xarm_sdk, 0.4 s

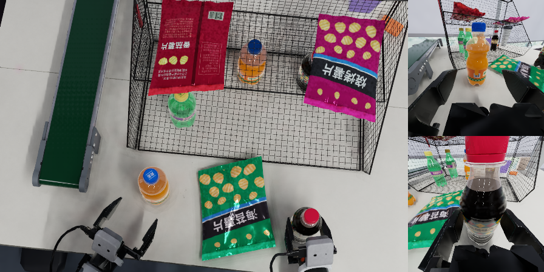R 290 -150 80, 91 36 -22, 37 -93 -2, 57. L 220 177 83, 96 -28 -4, -28 -96 1, 81. Camera 31 -13 1328, 29 8 -95, 26 -97 0
right.set_servo_cartesian([290.2, -149.8, 80.0, -175.7, -77.4, 17.6])
right.set_gripper_position(588)
left.set_servo_cartesian([219.6, 177.4, 82.8, 171.2, -87.9, -7.8])
left.set_gripper_position(838)

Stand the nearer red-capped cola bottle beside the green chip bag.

right.set_servo_cartesian([288.5, -151.4, 67.2, -178.3, -79.0, 20.0])
right.set_gripper_position(237)
left.set_servo_cartesian([219.5, 177.2, 82.6, 170.7, -87.9, -7.3])
left.set_gripper_position(845)
